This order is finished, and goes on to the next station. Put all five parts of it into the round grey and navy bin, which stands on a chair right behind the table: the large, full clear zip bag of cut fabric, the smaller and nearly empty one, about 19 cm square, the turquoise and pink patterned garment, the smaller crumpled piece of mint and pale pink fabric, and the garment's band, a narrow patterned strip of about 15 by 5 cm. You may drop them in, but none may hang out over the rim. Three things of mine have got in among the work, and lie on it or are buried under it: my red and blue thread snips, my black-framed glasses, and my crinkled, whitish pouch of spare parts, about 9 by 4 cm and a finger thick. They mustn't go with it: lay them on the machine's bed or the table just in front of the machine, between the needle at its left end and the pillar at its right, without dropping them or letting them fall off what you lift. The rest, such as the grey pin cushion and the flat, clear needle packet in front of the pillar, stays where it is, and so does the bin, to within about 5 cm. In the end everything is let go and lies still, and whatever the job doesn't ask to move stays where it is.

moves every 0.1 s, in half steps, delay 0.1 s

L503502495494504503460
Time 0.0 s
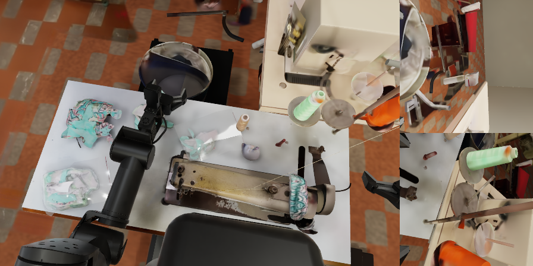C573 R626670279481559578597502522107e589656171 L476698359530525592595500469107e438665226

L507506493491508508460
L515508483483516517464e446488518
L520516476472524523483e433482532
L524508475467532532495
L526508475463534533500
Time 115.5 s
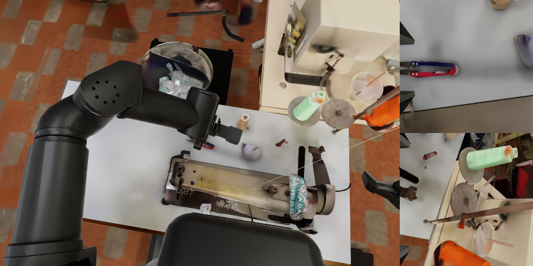C573 R626670279481559578597502522106e589656171 L503722311500600501468501405060e451605290

L497566494e503562485
L497548492e498550486
L499536492
L499530496
L502516498
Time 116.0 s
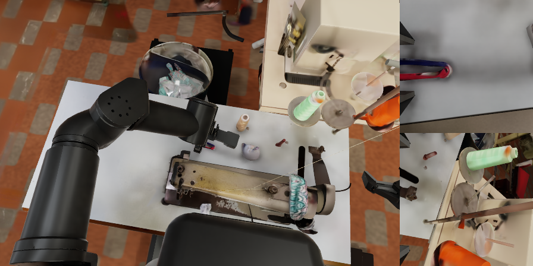C573 R626670279481559578597502522106e589656171 L503734310500600500468500405060e453615288

L500506498
hold
hold
L500500500500502500460
L500500500500502500460
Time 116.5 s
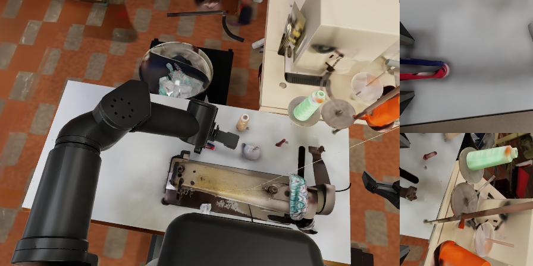C573 R626670279481559578597502522106e589656171 L503735310500600500467500405050e454616287

L500500500500500500466
L500498500500500500485
L498498502500500500494
L498498502500500500494
L500498500500500500494
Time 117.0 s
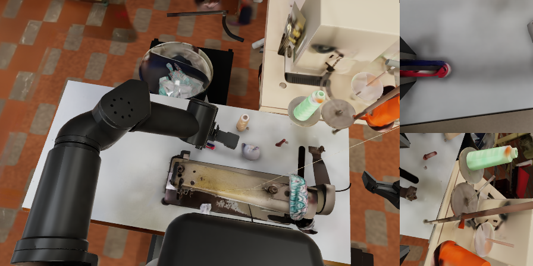C573 R626670279481559578597502522106e589656171 L502734310500600500467500406022e453614288

L498498502500500500504
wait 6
L500490500
L500478500
L496450501
L492428503502502498500
L467430508502510498500e439448511
L439442509502518498500e424448506
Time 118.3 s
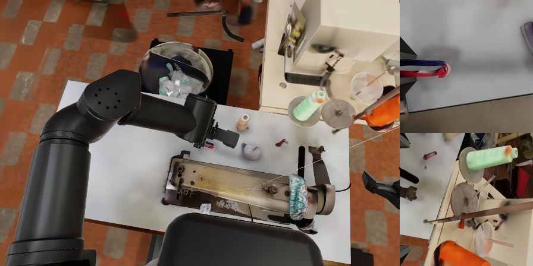C573 R626670279481559578597502522106e589656171 L501724309500600499465499406022e447608289

L399466502498524498500
L374478502498532498500
L357486506498534500500
L356486504498534500500
L356486502498534500500
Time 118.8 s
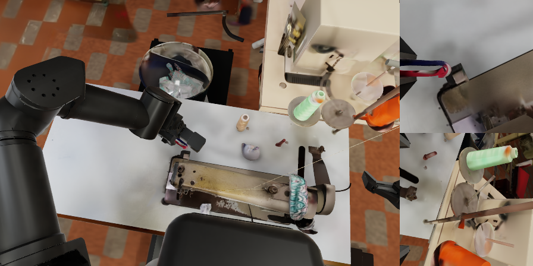C573 R626670279481559578597502522106e589656171 L471717309502600497437499422022e424594287

L357488495498534500500
L367488471498536500500
L379490449498538500500
L411492412498540498500
L432494392498538498500
